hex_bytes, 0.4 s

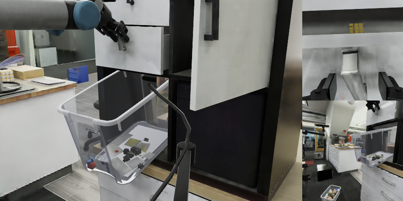R -114 94 1133, 46 65 60, 80 0 -61, 46. Camera 570, 0 28 96, 100 0 0

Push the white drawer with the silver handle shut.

861803871800800800741
